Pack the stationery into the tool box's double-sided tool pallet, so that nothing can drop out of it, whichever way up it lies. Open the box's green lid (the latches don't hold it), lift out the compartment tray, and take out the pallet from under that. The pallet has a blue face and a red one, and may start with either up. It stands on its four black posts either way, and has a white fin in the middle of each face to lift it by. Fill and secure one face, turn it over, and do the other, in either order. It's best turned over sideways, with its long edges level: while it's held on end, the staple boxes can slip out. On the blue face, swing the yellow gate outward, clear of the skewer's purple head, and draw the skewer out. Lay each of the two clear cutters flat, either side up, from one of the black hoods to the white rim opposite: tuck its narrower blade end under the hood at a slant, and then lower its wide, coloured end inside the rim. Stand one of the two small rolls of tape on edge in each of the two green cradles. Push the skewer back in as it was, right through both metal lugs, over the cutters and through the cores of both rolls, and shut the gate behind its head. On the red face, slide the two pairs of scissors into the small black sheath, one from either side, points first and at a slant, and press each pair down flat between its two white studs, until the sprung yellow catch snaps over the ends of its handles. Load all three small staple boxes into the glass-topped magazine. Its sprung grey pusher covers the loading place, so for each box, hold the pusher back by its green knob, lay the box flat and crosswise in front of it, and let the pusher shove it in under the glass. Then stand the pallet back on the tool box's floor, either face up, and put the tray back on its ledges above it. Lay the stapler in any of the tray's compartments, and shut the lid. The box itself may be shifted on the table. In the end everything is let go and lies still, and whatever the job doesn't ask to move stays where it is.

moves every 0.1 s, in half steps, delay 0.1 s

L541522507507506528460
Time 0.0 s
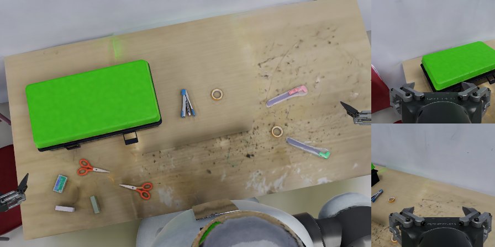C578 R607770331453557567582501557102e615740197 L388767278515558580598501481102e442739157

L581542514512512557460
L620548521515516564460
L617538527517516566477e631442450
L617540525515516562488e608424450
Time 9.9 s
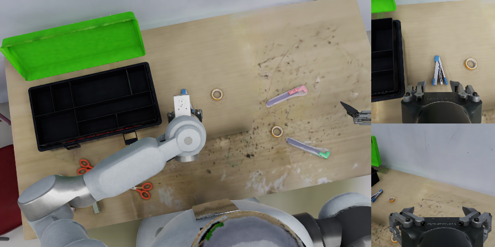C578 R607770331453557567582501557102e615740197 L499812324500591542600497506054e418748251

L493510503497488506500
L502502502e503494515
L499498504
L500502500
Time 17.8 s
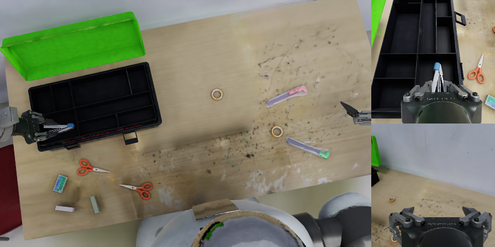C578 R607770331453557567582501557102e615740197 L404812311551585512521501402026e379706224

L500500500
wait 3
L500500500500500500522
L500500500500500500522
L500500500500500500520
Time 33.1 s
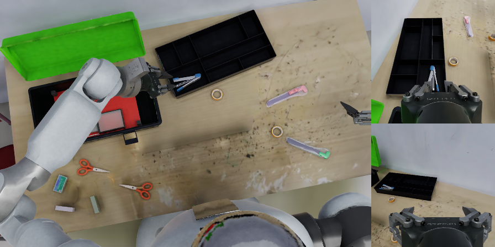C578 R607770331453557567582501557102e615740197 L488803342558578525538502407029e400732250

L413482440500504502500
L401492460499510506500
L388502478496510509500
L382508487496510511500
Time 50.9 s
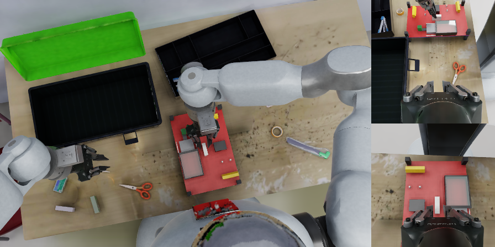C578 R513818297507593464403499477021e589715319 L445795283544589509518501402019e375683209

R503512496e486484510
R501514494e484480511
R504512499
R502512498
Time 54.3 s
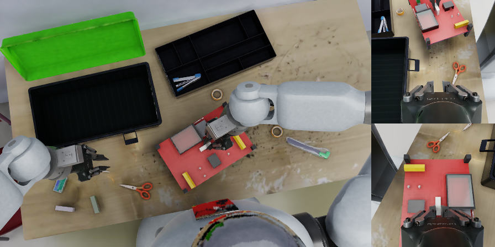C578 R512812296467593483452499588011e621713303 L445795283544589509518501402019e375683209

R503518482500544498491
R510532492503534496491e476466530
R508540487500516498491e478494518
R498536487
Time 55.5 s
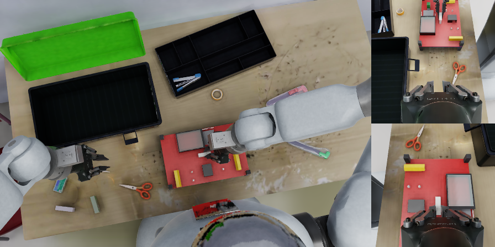C578 R512822292464593494482499598011e615703312 L445795283544589509518501402019e375683209

R496496497
R496496497
R494496497
R494496497
R494496497
R494496497
R494496497
R496496499
hold
R498502500
R496506499
R498506498e483490513
R500504498e486488512
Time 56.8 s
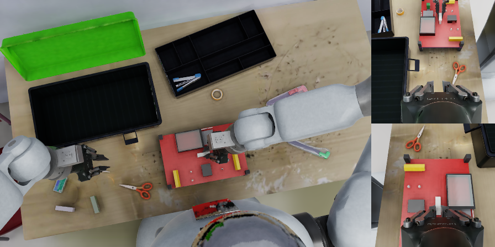C578 R511822292464593494481499598011e615703312 L445795283544589509518501402019e375683209

hold
hold
hold
R502502498500500498514 L500500500500500500540
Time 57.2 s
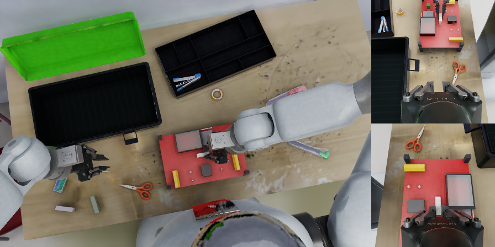C578 R511823292463593494481499598011e613702314 L445795283544589509518501402019e375683209

R502500498500500498511 L500500500500500500540
R500500498500500500509e481478517 L500500500500500500529
Re474470522 L500500500500500500510
R508478501 L509530481500516500500
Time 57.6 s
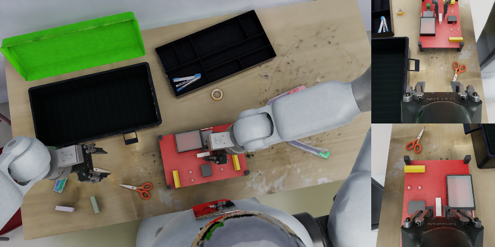C578 R511822292463593494482499598020e612700315 L445795283544589509518501402058e375684209

R510452502 L517562464500532500500
R513438504 L523578451496538497500
R517438507e516434501 L521578453496538497500
R534452516499500506500e530428489 L516568458498532500500
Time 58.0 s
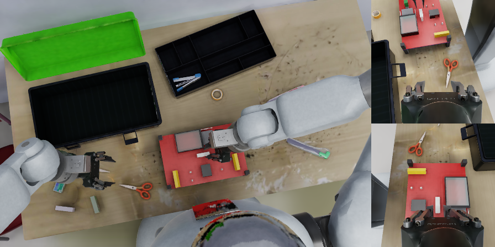C578 R513813292463593494481499598020e614692316 L448806276546589499496502400058e375688216

R548466525498498510500 L515560464498528500500
R562482529498502510500 L510542475500520498500
R560484529498502510500 L507528485500512498500e504522509
R562488527496502509500 L501514492
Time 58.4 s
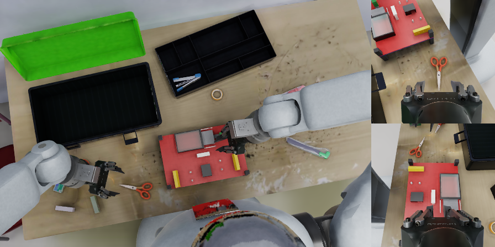C578 R521806297456590492480499598020e623680310 L451817270546588491478501403058e376693222

R561488533498502510500 L504504501
R563490536498502510500 L501498504
R563488534498502510500
R563490536498504510500e555500431
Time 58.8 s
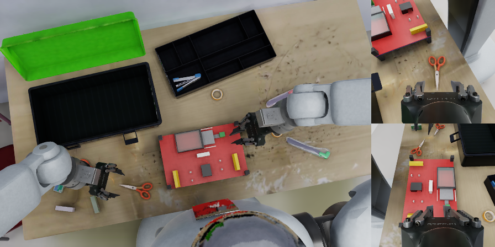C578 R532803302449585490479499598020e635676299 L451818269546588490477501403058e376694222

R563490536498504510500e551506430
R561488535500504510500
R561488535500502510500
R561488533498502510500
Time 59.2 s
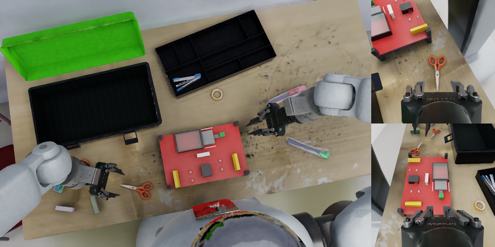C578 R543799307442581489480499598020e644676286 L451818269546588490477501403058e376694222

R563490536498502510500
R563490536498502510500
R565492534498504510500
R563490534498504510500e516514466
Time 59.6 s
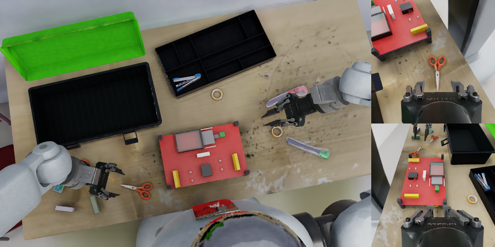C578 R553796313435575487480499598020e648677279 L451818269546588490477501403058e376695222

R563490532496502509500e513514472
R541496523499502506500
R520506512
R505506497
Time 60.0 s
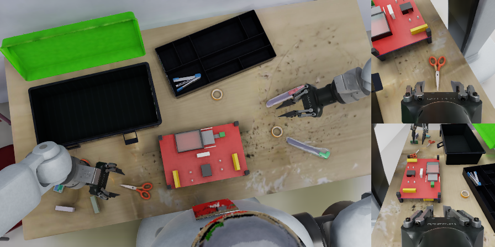C578 R562794318431571487480499598020e650679274 L451818269546588490477501403058e376695222

R505504497
R504504499
R502504498
R502504498
R503504496
R503504496
R502504498
R502504498
R502504498
R502504498
R502502498
R502502498
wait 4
L534514492
L568526484
L588532473
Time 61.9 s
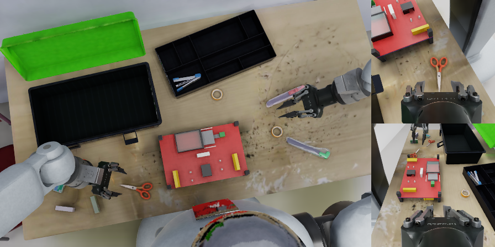C578 R563794318431571487481499598021e650679274 L455820270545589491477502403058e376696224

L582534472
L554532481
L527528487
L501528496e506524499
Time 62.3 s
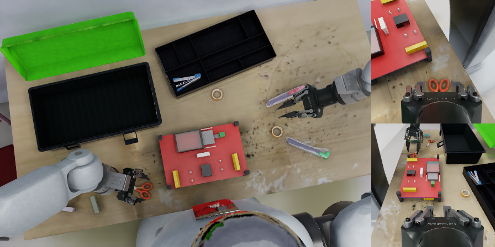C578 R563794318431571487481499598021e650679274 L469825266546588490476502403058e379704230

L497528495e507522497
L496516499
L498506502
hold
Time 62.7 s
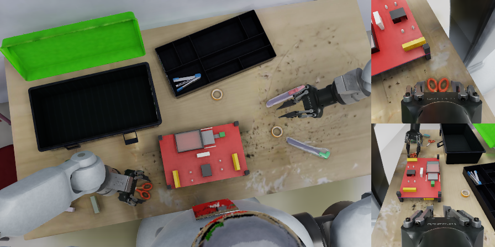C578 R563794318431571487481499598021e650679274 L469829265546588490476501403058e380707231

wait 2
L498506500
L498510500
L496512497
L498508498
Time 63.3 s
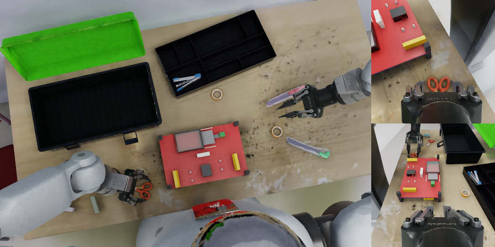C578 R563794318431571487481499598021e650679274 L469830266546588490477502403058e380708231

L498504498
L500500500
hold
L500498500
hold
L498498500500500500460
L498500500500500500460
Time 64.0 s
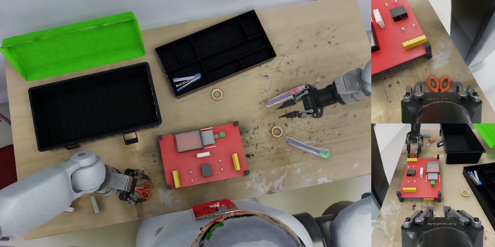C578 R563794318431571487481499598021e650679274 L469831266546588490476502403054e380708231

L498500500500500500460
L498500500500500500460
L498500500500500500460
hold
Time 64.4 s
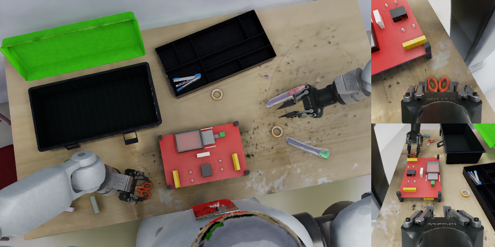C578 R563794318431571487481499598021e650679274 L469830266546588490476502403050e380708231

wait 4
L502458500
L504414501
L538406515510492492490
L573422525517486483490
L591446522520482479490
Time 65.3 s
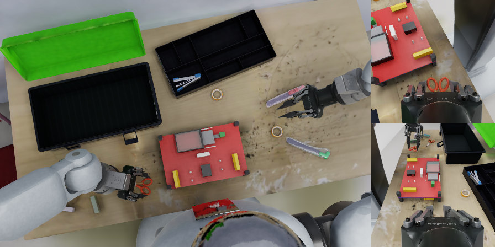C578 R563794318431571487481499598021e650679274 L473817268549587496481507402050e378702227

L598462530522480478490
L603474527516480478490e513548494
L605480529509480481490e522566504
L604488533494478489490
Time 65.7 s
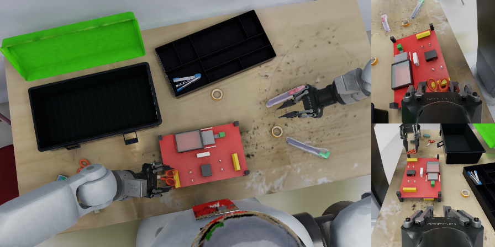C578 R563794318431571487481499598021e650679274 L489811274559579514495521402050e379705224

L604498533481478495490
L593500535477482502490
L574504528476484510490
L553500522482488509490
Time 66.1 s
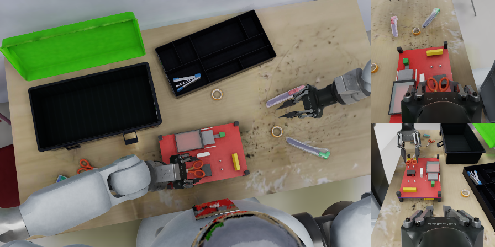C578 R563794318431571487481499598021e650679274 L511810281558580514512508401050e388722237

L538498517489492504490
L506506509497498506490
L500506500e504486525
L499504496e501494508
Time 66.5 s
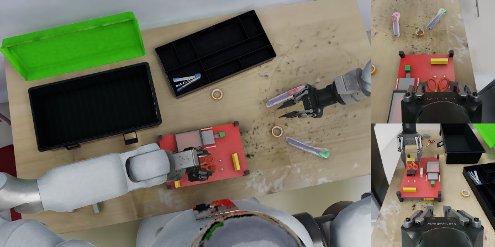C578 R563794318431571487481499598021e650679274 L517809284556582512517502402050e394723252

hold
hold
L540500503499500494490
L580500508500500488490
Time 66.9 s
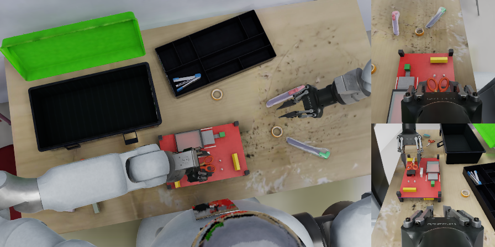C578 R563794318431571487481499598021e650679274 L518810284556582512517502402050e395723253

L599500512503502484490
L595502513503500484490
L569514512503500482490e532520524
L544526506504500480490e516508513
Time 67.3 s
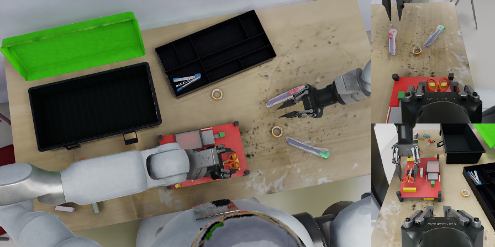C578 R563794318431571487481499598021e650679274 L537809286565575513517502401050e403731258

L506538503501500492490
L496532497
L489518496
L481510493499500504490
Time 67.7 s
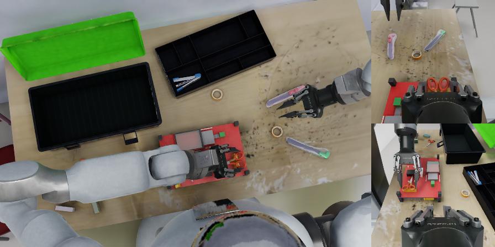C578 R563794318431571487481499598021e650679274 L539815287570570514517503401050e405731260

L475508491
L479504490499500504490e490480510
L477506492499500506490e491476515
L477504494
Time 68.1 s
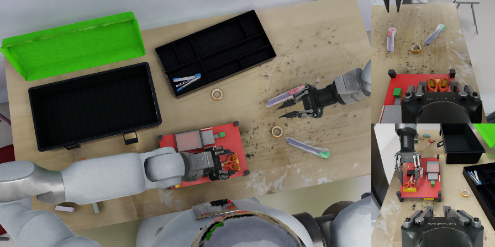C578 R563794318431571487481499598021e650679274 L535817286567573514518503402050e403729260

L487508494496502511490
L497512495495502517490
L506502499498500510490
Le506494513
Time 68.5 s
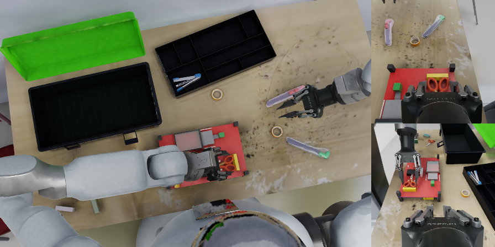C578 R563794318431571487481499598021e650679274 L533818285561578512517502401050e404728263

Le501492508
hold
hold
hold
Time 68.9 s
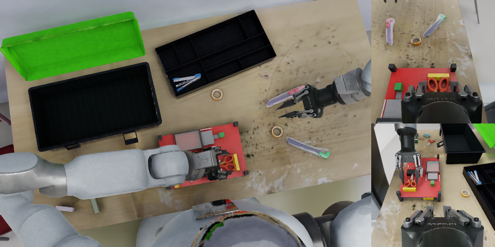C578 R563794318431571487481499598021e650679274 L533818285561579512517502402050e405727264

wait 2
L502504498499502506490
L502510498498502514490
L502510502498500514490
L502510502498498512490e528482546
L498512502497498516490e535468563
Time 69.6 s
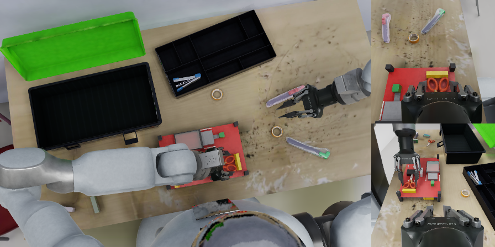C578 R563794318431571487481499598021e650679274 L533820285555583511517502401050e409728268

L498510500498502514490
L498510502499502508490
L497512504499500508490
L497510504499500506490e522472536
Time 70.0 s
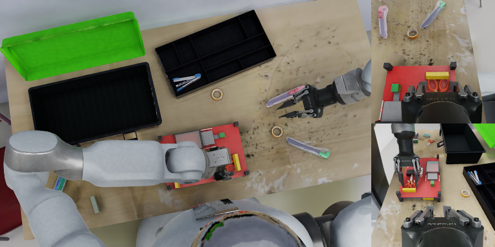C578 R563794318431571487481499598021e650679274 L534821285548587509516501401050e414724276

L495506503
L491506503
L491506503
L493506503
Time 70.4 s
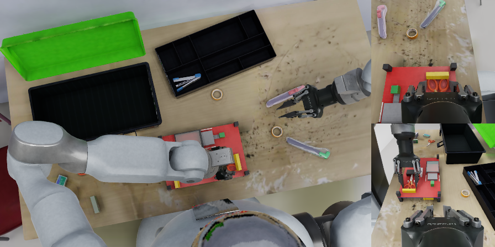C578 R563794318431571487481499598021e650679274 L534821285547588509516501401050e417721280

L493506503
L491506503
L491506503
L493506503
R500500500500500500508 L493506503500498502514
R500500500500500500508 L491506503500498502510
R500500500500500500506 L493506503500500502508e510474524
L494504499e516464533
